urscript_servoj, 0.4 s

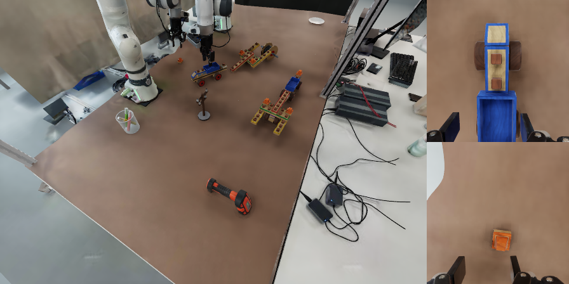R joints 60 5 35 -140 -3 133 -8, -50 -99 111, 1 -18 -98, 96 28 -4, 53. L joints -66 57 -10 -52 10 109 46, 270 -212 136, 1 0 -100, -87 49 0, 69. Camera 821 -1087 765, -29 48 -83, 87 49 -2
servoj([1.0487, 0.0819, 0.6137, -2.4401, -0.0498, 2.3198, -0.1457]) # right
rq_move(100) # right
servoj([-1.1577, 1.0020, -0.1689, -0.9021, 0.1698, 1.8942, 0.8038]) # left
rq_move(56) # left

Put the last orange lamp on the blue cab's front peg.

servoj([1.0565, 0.1584, 0.5795, -2.4415, -0.1460, 2.3602, 0.0101]) # right
rq_move(101) # right
servoj([-1.1635, 1.0135, -0.1727, -0.8333, 0.1625, 1.8156, 0.8125]) # left
rq_move(58) # left
